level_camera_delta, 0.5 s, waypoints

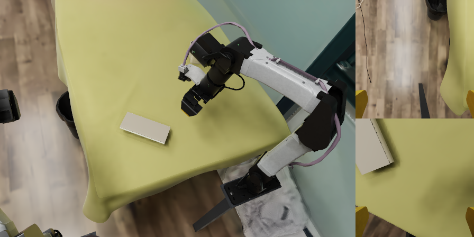R 179 616 492, -17 98 10, 60 2 80, 94. L -315 485 282, -18 90 39, 92 1 40, 94. Camera 780, 16 82 55, 98 -19 0

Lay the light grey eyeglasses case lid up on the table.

R399597462492461480500
